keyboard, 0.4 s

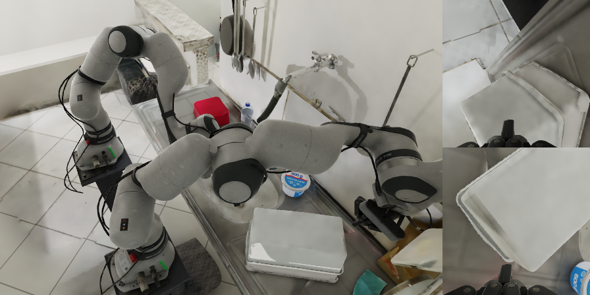R 423 827 477, -30 94 17, -64 -33 69, 0. L 49 899 602, 35 46 -82, 19 82 54, 0. Camera 1052, -1 71 70, 100 1 0

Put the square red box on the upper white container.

R> a56 r2 w57 i5 e4 l3 x1 L> a23 f2 w108 i4 e2 l3
